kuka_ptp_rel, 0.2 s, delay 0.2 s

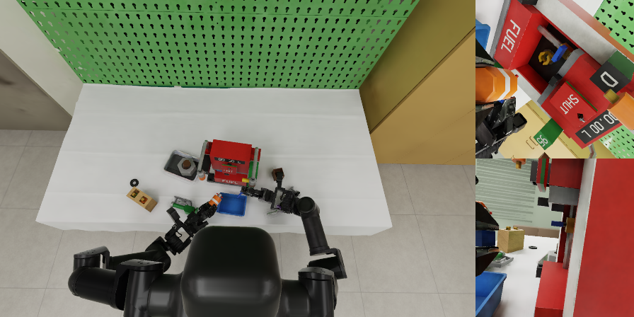R joints -9 -25 15 -82 -89 63 20, 414 -40 138, 24 96 -12, 10 -15 -98, 16. L joints -9 65 -81 -118 75 -42 1, 325 105 160, 76 -65 -9, -42 -59 69, 38. Camera 70 -6 1249, 42 0 -91, 5 -100 2

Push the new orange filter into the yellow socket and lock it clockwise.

R: PTP_REL {A1 6.24, A2 -0.04, A3 -0.59, A4 -10.45, A5 3.10, A6 -4.41, A7 -6.88}
R: GRIP(0.0)
L: PTP_REL {A1 0.06, A2 0.08, A3 0.01, A4 -0.01, A5 0.00, A6 -0.02, A7 -0.02}
L: GRIP(0.0)
